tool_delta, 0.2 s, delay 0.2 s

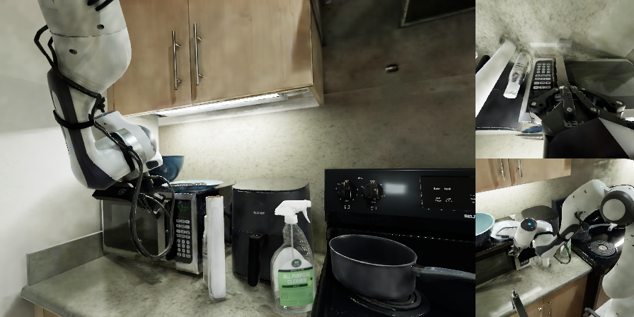R -268 175 742, 19 85 50, -92 -3 40, 0. Camera 391, 0 0 100, 100 3 0

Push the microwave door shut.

R495498505502501496501
